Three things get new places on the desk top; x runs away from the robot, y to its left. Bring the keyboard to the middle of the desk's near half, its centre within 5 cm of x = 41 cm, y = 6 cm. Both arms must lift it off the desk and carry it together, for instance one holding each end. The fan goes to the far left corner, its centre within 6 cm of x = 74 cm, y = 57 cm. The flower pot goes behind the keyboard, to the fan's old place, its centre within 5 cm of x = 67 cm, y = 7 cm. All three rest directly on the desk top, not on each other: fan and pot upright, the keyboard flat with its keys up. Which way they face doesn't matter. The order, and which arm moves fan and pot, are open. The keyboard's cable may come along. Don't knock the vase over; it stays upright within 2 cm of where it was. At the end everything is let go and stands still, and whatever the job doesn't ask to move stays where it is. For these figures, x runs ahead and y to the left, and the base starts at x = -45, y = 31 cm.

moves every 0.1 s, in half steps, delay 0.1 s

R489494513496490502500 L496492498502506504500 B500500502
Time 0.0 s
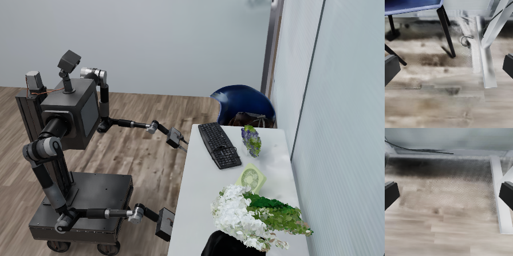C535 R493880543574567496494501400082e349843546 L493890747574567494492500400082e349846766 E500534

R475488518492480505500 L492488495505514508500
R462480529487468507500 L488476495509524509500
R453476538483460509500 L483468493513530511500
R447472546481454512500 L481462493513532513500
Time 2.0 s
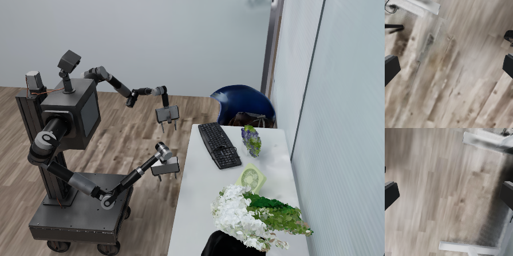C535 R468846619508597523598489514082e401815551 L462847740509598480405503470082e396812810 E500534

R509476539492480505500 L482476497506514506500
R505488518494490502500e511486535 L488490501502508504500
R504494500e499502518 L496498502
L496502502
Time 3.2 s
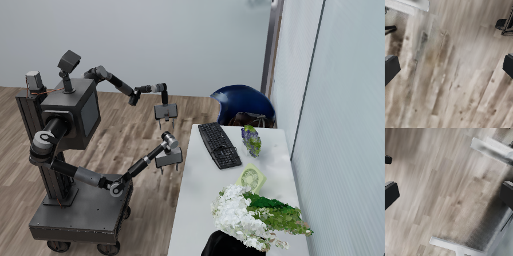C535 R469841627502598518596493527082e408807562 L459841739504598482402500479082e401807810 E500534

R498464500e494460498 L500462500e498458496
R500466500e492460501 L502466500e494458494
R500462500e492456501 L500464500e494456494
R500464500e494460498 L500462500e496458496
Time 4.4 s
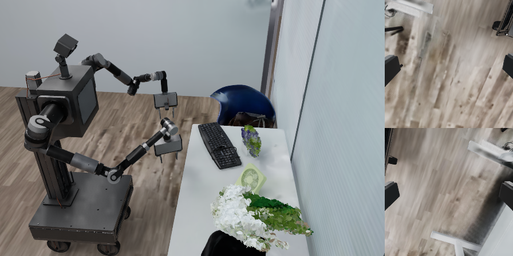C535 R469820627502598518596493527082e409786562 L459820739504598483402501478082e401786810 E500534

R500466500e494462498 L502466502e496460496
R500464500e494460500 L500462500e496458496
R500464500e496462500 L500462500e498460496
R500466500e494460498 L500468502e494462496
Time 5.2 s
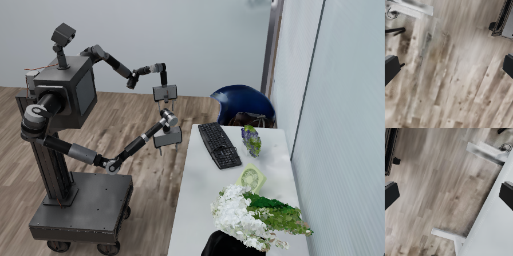C535 R470806627502598519596493527082e409772562 L459806739504598482402500479082e401772810 E500534

R500464500e494460498 L500464500e498458496
R500464500e496464498 L500464500e500460498
R500472500e494470500 L502474500e496470496
R500484500e494482498 L500484500e496480494
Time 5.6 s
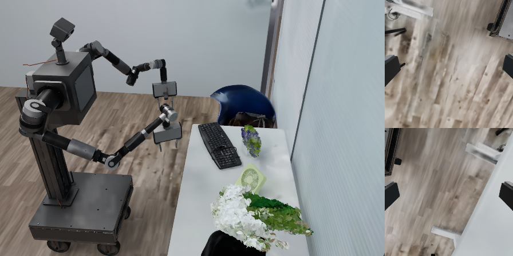C535 R470799627502598519596493527082e409766562 L459800739504598482402500479082e401766810 E500534

Re492492499 L500496500e494492496
Re492494499 Le494492494
Re492494499 Le494492494
Re492494499 Le494494494
Re492494499 Le494494494
Re492494499 Le494492494
Re492494499 Le494492494
Re492494499 Le494494494
B505499500
B510499500
B515499500
B518498500
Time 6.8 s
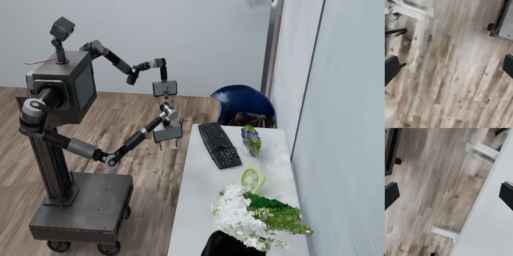C535 R470798627502598519596493527082e410765562 L460799739504598482402500479082e402765810 E500534

B519498500
B519497500
B520497501
B520497501
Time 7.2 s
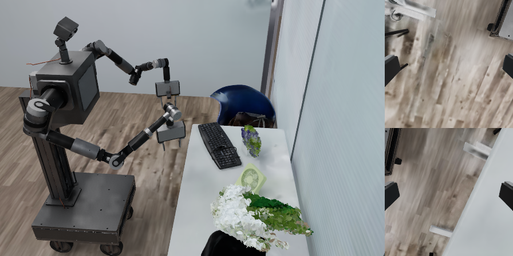C535 R475798626502598519596493527082e414765561 L464799738504598482402500479082e407765809 E500534

B520497500
B520497500
B519497501
B519497501
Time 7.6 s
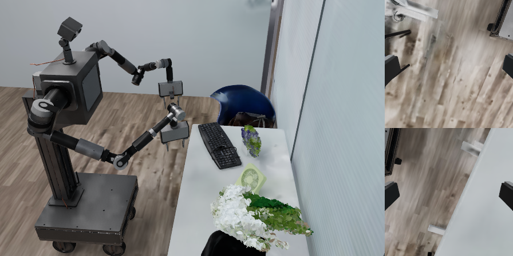C535 R480798626502598519596493527082e419765560 L469799737504598482402500479082e412765808 E500534

B519497500
B519497500
B520497500
B520497501
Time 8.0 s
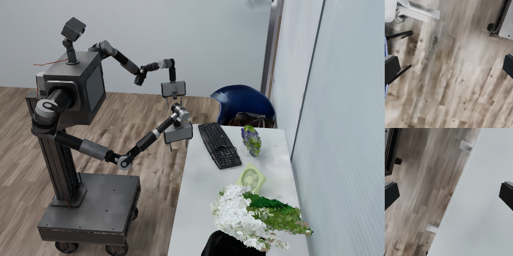C535 R484798625502598519596493527082e424765559 L474799737504598482402500479082e416765808 E500534

B520497501
B520497500
B519498500
B519498501
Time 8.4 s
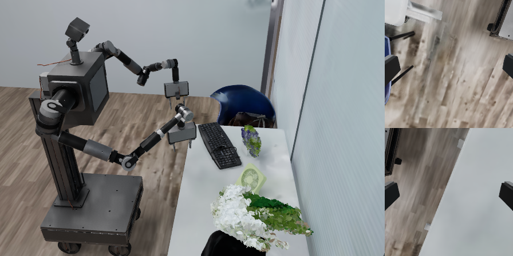C535 R489798624502598519596493527082e429765559 L479799736504598482402500479082e421765807 E500534

B519497501
B519497501
B520497501
B520497500
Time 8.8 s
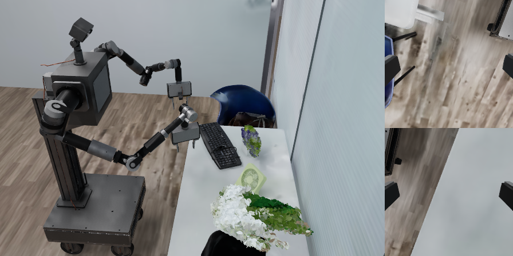C535 R494798624502598519596493527082e434765558 L483799735504598482402500479082e426765806 E500534

B520497500
B520497501
B519497501
B519497500
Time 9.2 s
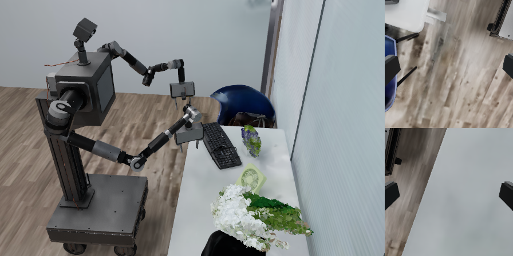C535 R499798623502598519596493528082e438765557 L488799735504598482402500479082e431765805 E500534

B519497500
B520497501
B520497501
B520497501
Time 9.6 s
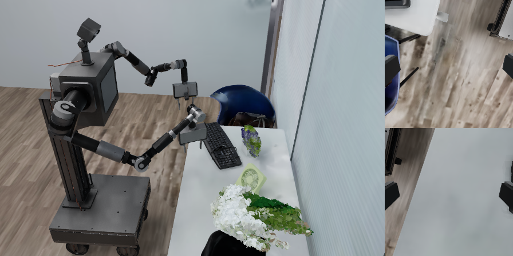C535 R504798622502598519596493528082e443765557 L493799734504598482402500479082e435765805 E500534

B520497501
B519497500
B519497500
B519497501
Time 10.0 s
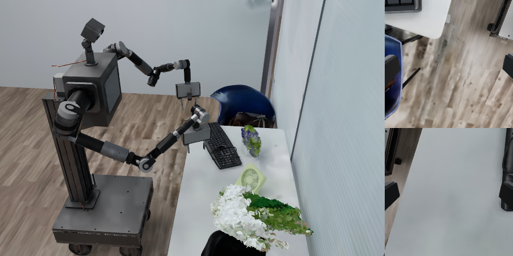C535 R509798622502598519596493528082e448765556 L497799733504598482402500478082e440765804 E500534

B519497501
B520497500
B520497500
B520497501
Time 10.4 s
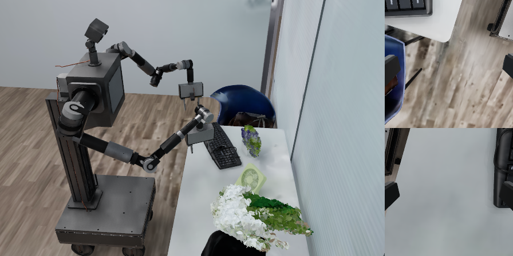C535 R513798621502598519596493528082e453765555 L502799733504598482402500478082e444765803 E500534

B520497501
B519497501
B519497501
B519498501
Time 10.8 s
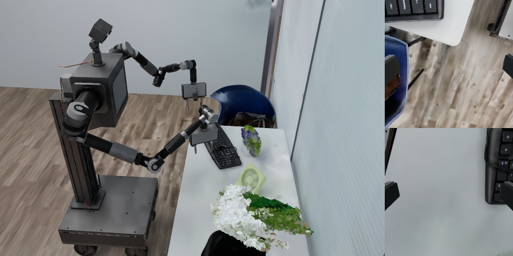C535 R518798620502598519596493528082e458765555 L507799732504598482402500478082e449765803 E500534

B519498500
B520497500
B520497501
B520497501
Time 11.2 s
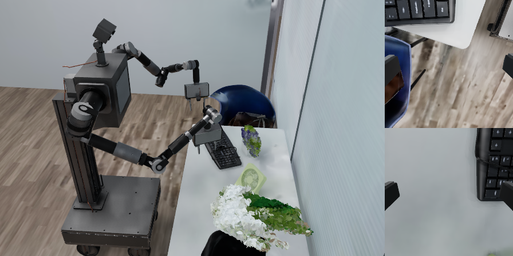C535 R523798620502598519596493528082e463765554 L511799732504598482402500478082e454765802 E500534

B520497500
B519497500
B519497501
B519497501
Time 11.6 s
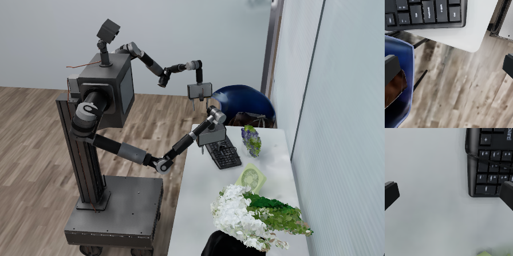C535 R528798619502598519596493528082e468765553 L516799731504598482402500478082e458765801 E500534

B519497501
B520497501
B520497500
B520497500
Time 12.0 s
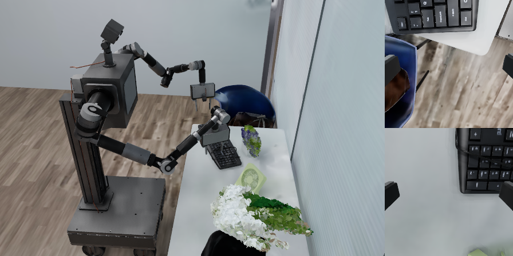C535 R532798619502598519596493528082e472765553 L521799730504598482402500478082e463765801 E500534

B520497501
B519497501
B519497501
B519497501
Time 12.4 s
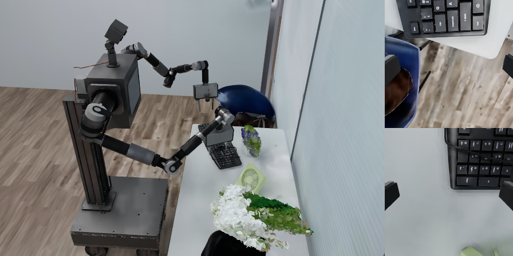C535 R537798618502598519596493528082e477765552 L525799730504598482402500478082e468765800 E500534

B519497500
B515498500
B510498500
B505498500
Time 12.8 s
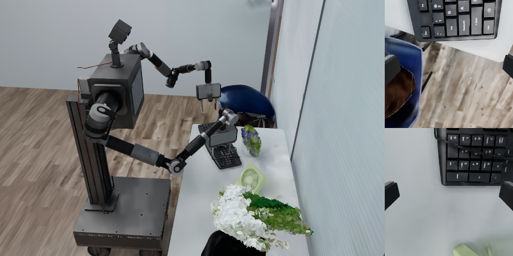C535 R542798617502598519596493528082e481765552 L530799729504598482402500478082e472765799 E500534

hold
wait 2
R514514499 L500514502
R530530498 L502528502
R542542499500498500500 L500540504
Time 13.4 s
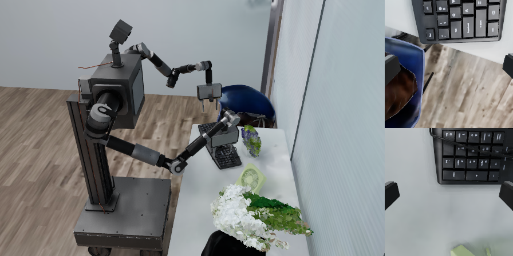C535 R544800617501598519596493528082e482764552 L531800729505598482403501478082e472765799 E500534

R550548499e500498524 L500548504502498502500
R542538499e498500528 L500542502
R530528504502500500500 L500532500
R514514503 L498516502
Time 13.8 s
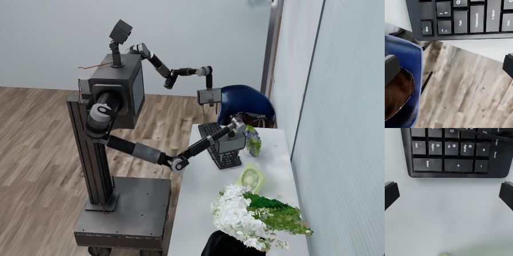C535 R554809616502598519596493528082e483763555 L532808730505599483403501477082e469767800 E500534

L498504502
hold
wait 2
R499520490 L494522496
R499542482 L486544495498500498500
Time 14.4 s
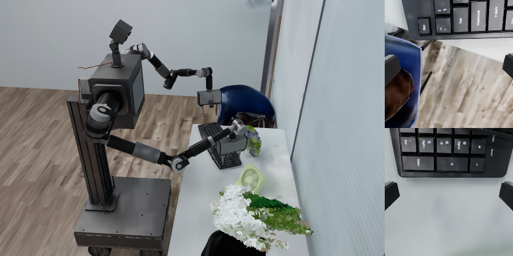C535 R555811616502598519596492529082e483764556 L531811730505599483403501477082e468769800 E500534

R499548486 L484550497
R499546488 L486548497
R500538496e485516513 L492542497
R500534502e485514519 L496538496
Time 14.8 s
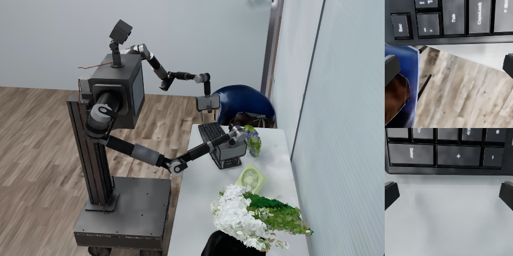C535 R555820614502598519595492529082e480767555 L529820729506598482403501477082e463772800 E500534

R495520514 L501522490
R493506519 L503508484
R495500518 L505500482
R495500516 L503500482
